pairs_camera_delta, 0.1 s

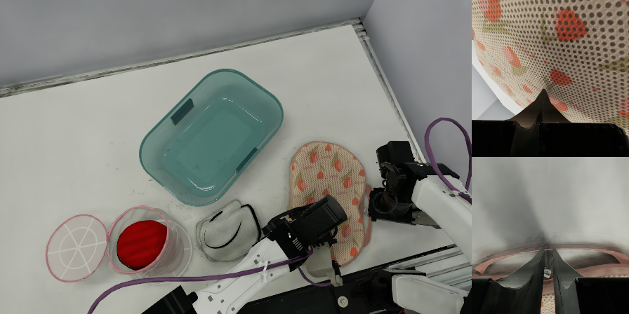R 345 141 770, 29 43 85, -23 90 -37, 9. L 202 126 755, 54 4 84, -79 36 49, 0. Camera 792, 0 -33 -94

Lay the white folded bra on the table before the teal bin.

R: position x=+8 y=-51 z=+15 rotation rx=+2.8 ry=-5.1 rz=-13.8 grip=-9 | L: position x=-17 y=+19 z=+17 rotation rx=-1.3 ry=-1.6 rz=+0.3
